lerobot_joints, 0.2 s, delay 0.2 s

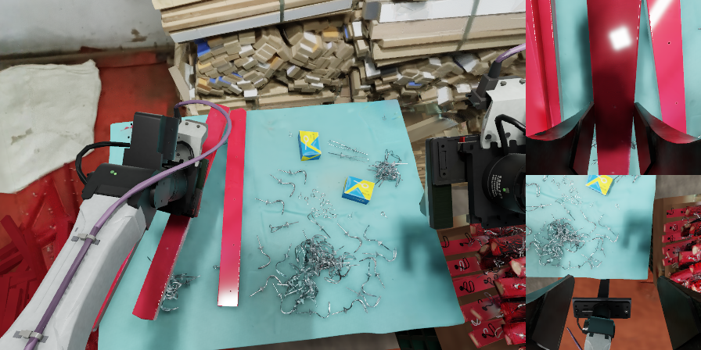R joints -11 85 111 -87 -5 -10, 276 -270 308, 48 0 -88, 1 -100 0, 87. L joints -15 104 83 -44 4 6, 389 119 102, 39 -17 -91, -37 -93 2, 39. Camera 148 -5 764, 38 -3 -92, -10 -99 -1
{"right_j1.pos": -10.6, "right_j2.pos": 85.1, "right_j3.pos": 110.9, "right_j4.pos": -87.1, "right_j5.pos": -5.3, "right_j6.pos": -9.6, "right_grip.pos": 100, "left_j1.pos": -14.9, "left_j2.pos": 104.1, "left_j3.pos": 82.5, "left_j4.pos": -43.8, "left_j5.pos": 4.0, "left_j6.pos": 5.7, "left_grip.pos": 44}

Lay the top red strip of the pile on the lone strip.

{"right_j1.pos": -10.6, "right_j2.pos": 85.1, "right_j3.pos": 110.9, "right_j4.pos": -87.1, "right_j5.pos": -5.3, "right_j6.pos": -9.6, "right_grip.pos": 100, "left_j1.pos": -27.3, "left_j2.pos": 116.1, "left_j3.pos": 93.9, "left_j4.pos": -41.5, "left_j5.pos": -7.9, "left_j6.pos": -17.9, "left_grip.pos": 31}
